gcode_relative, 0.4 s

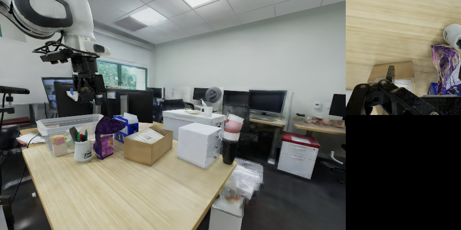R 378 -55 283, 11 1 -99, -8 100 0, 90. Camera 130 -592 351, 81 56 -18, 57 -82 4

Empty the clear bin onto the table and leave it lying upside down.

G91 G1 X21.2 Y30.0 Z31.6 A-0.4 B0.5 C8.7 S84.0
